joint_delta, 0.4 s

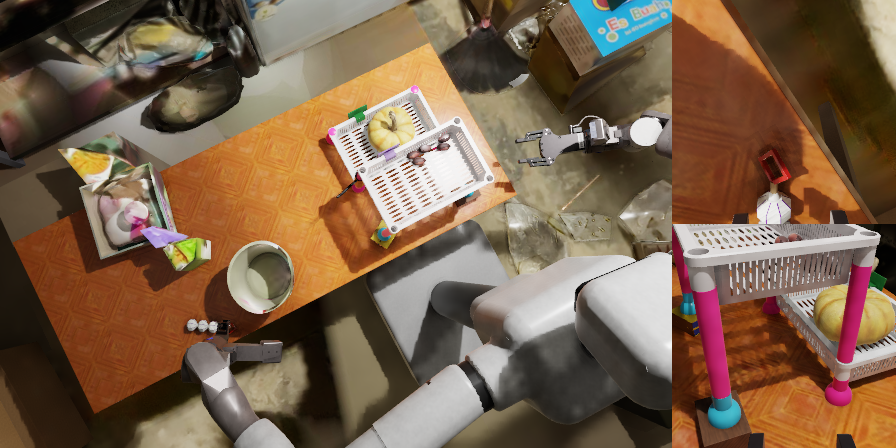R joints 55 84 -108 -95 59 -43 36, 322 -231 136, 36 89 -27, 93 -37 0, 43. L joints -56 99 86 -80 27 -41 -43, 250 639 86, 7 7 -100, -86 50 -2, 49. Camera 280 312 1258, 8 -4 -100, -46 -89 0

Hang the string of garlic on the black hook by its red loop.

R500500500500500500500501 L491455486552559504514501
